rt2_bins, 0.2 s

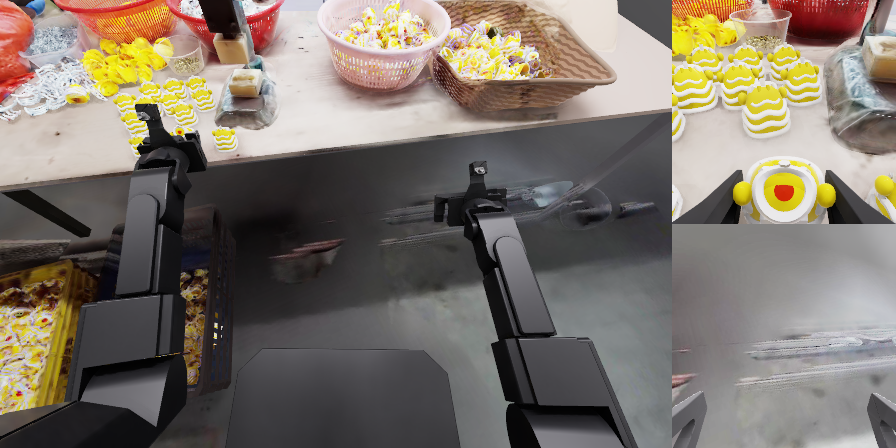R 602 -271 -82, 83 -8 -56, 1 -99 16, 99. L 665 349 34, 96 15 -24, 15 -99 0, 48. Base. Camera 218 26 442, 50 0 -86, 1 -100 1

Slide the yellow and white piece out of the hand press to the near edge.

0 128 128 128 128 128 128 2 128 129 125 128 128 129 194 128 128 128
